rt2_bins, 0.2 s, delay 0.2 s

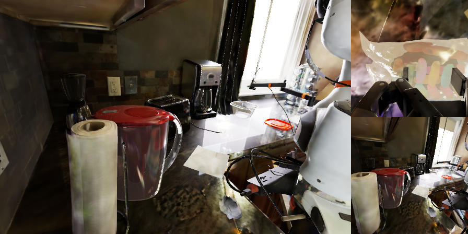R -312 181 17, 0 0 -100, 74 -67 0, 61. Camera -614 356 425, 88 30 -37, 35 -94 5

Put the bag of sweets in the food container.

0 128 128 128 127 128 128 231
